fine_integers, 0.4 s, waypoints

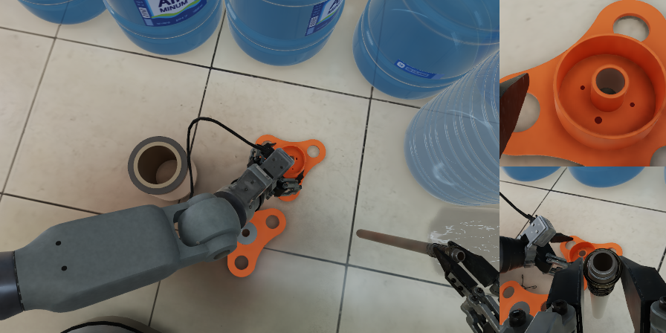R 369 -207 353, 53 62 -58, 65 -74 -19, 22. L 477 8 42, 69 -25 -68, -35 -94 -1, 84. Camera 290 28 772, 18 7 -98, 41 -91 1
36858,-20742,35347,-23191,-7434,-10657,2228,47686,785,4175,27109,-4926,11940,8437

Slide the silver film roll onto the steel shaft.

35818,-21036,37335,-23619,-9156,-11177,0,46392,1851,9549,27010,-4904,12010,7137
